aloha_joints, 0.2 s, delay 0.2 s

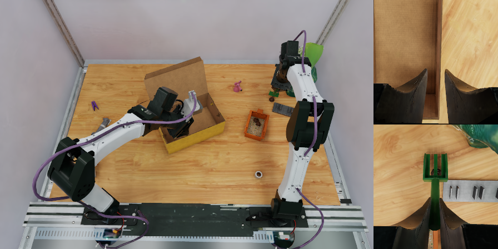R joints -5 126 114 -50 7 14, 510 -359 103, 45 -17 -88, -34 -94 1, 13. L joints -37 90 65 -26 21 20, 287 31 133, 27 -65 -71, -91 -42 5, 23. Camera -162 10 956, 50 2 -87, 1 -100 -1
[-0.641, 1.564, 1.142, -0.446, 0.368, 0.344, 0.26, -0.086, 2.194, 1.993, -0.877, 0.126, 0.236, 0.15]

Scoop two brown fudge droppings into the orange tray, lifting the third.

[-0.641, 1.564, 1.142, -0.446, 0.368, 0.344, 0.27, -0.072, 2.181, 1.966, -0.901, 0.115, 0.269, 0.00]
